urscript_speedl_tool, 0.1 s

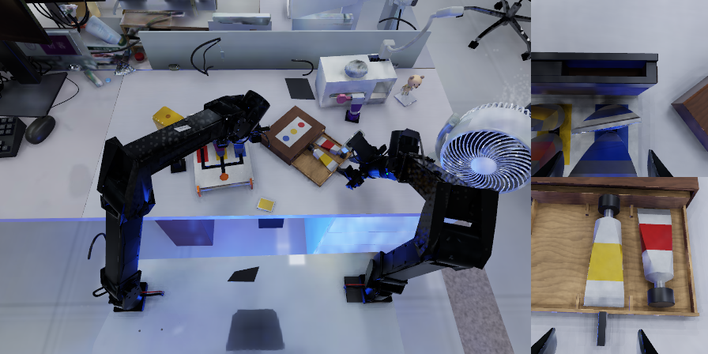R 243 770 460, -50 72 48, 69 0 73, 49. L -72 729 529, -8 86 50, 99 -1 17, 50. Camera 832, 1 88 48, 100 -1 0

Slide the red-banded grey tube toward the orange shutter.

speedl(in_tool([0.000, 0.000, 0.000, 0.00, 0.00, 0.00]), a=5) # right
rq_move(110) # right
speedl(in_tool([0.008, 0.003, -0.003, -0.02, 0.01, -0.05]), a=5) # left
rq_move(110) # left
